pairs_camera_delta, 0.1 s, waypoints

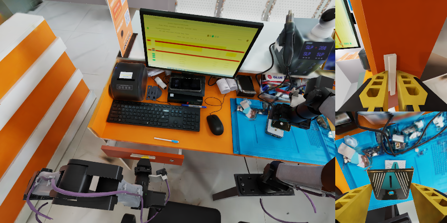R 479 36 690, 11 28 95, 93 30 -19, 74. L -96 214 749, 7 -68 73, -3 73 68, 12. Camera 707, 1 -52 -86

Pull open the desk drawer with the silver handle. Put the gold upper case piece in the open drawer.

R: position x=-130 y=+12 z=-8 rotation rx=+7.2 ry=-14.6 rz=-26.3 grip=-13 | L: position x=-14 y=+69 z=-41 rotation rx=-0.8 ry=+0.8 rz=+1.0 grip=-12
